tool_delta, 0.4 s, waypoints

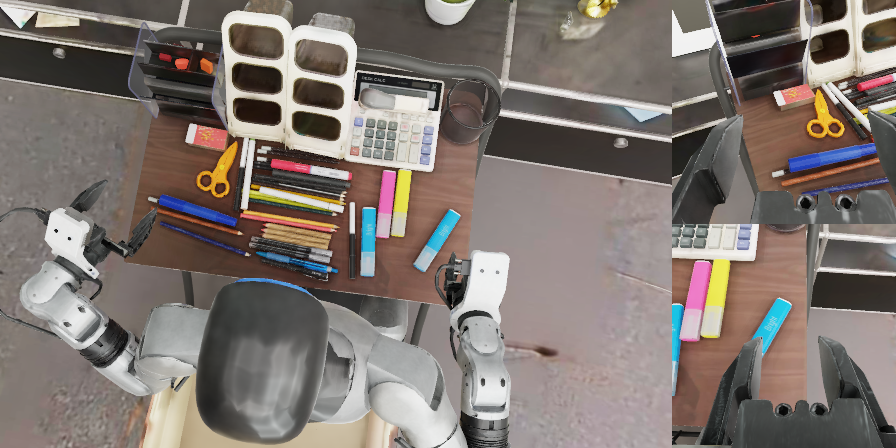R 212 891 97, 8 60 79, 100 -1 -9, 39. L -300 844 179, 48 28 84, 87 -3 -49, 84. Camera 1014, 1 99 17, 100 -1 0

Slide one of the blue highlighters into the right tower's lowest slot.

R441448554462489540499
